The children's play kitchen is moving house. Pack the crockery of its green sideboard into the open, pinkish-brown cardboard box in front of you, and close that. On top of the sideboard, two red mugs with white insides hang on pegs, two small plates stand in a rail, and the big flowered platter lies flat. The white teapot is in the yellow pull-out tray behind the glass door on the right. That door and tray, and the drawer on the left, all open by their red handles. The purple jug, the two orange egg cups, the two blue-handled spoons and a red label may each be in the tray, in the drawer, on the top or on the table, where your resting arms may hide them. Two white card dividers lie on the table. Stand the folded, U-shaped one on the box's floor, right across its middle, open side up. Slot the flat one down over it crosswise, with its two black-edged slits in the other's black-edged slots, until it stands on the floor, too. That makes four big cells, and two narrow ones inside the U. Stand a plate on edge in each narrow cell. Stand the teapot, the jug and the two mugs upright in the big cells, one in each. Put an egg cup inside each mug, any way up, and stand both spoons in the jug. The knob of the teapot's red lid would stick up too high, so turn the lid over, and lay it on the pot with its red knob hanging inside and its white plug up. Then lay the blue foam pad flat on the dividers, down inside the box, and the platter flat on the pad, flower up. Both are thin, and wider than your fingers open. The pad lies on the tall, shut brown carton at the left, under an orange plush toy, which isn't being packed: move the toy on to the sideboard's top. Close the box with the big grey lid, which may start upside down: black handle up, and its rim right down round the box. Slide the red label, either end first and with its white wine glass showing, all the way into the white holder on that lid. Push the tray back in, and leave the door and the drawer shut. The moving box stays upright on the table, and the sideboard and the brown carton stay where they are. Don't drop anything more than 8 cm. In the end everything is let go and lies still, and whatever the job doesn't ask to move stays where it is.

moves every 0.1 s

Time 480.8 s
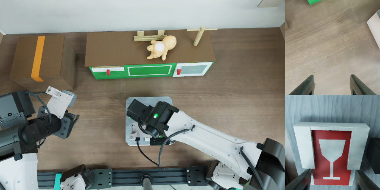C569 R519668274510599501498499600045 L445642288520587545592499461039

hold
R503502498
R503502499
R503502499
R503502499
R503493498502500504500
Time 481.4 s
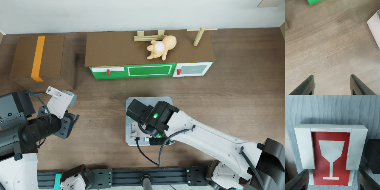C569 R519668274510600501498499600050 L445642288520587545592499461039

R503483498504500508500
R505470499505503508500
R505463501504505506500
R507467504504512507500
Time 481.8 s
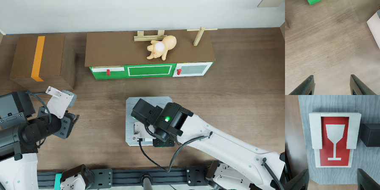C569 R520659274503600505499495600050 L445642288520587545592499461039

R506470508506518511500
R516474510506523513500
R522477511506525513500
R531483512505526511504
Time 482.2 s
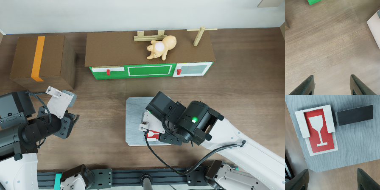C569 R525650277491599513522489597051 L445642288520587545592499461039

R537490512503525510500
R540493513503524510500
R540494513503522510500
R528496509502515508500
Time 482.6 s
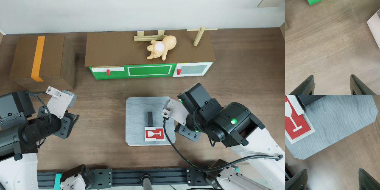C569 R538646282485596522549489586053 L445642288520587545592499461039

R527497509502513507500
R531499510503514508500
R529499509503512507500
R530497509503511507505
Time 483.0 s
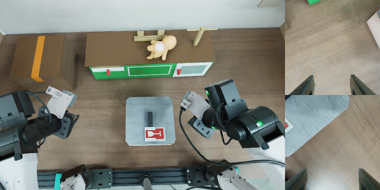C569 R549644287481594529565490575054 L445642288520587545592499461039

R532498511503512508505
R527499509502510507500
R524498507503508507500
R522498507503508508500
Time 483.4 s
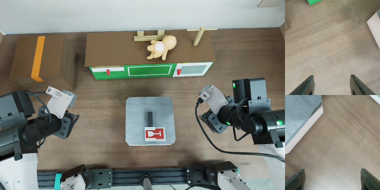C569 R560642291480591535577493563058 L445642288520587545592499461039

R521498508503508507500
R514499505502505506500
R510499504502504505500
R510499504502505505500
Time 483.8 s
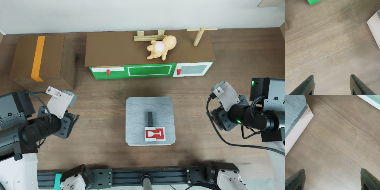C569 R566641293478589540583496555058 L445642288520587545592499461039

R510500504502505505500
R508500504502504504500
R507500503501503504500
R507501503501503503500
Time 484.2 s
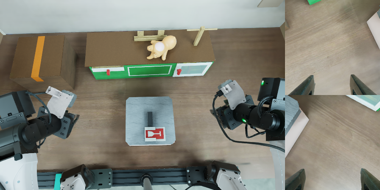C569 R569640294477587543586498550058 L445642288520587545592499461039

R507501503501504503500
R506501503500503503500
R504502502500502503500
R502502502
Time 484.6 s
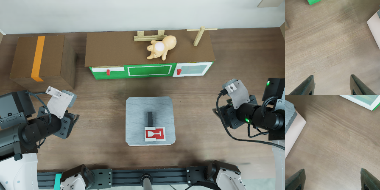C569 R571640294477586545588499547058 L445642288520587545592499461039

R501502502
R501502501
R501503501
R501503501
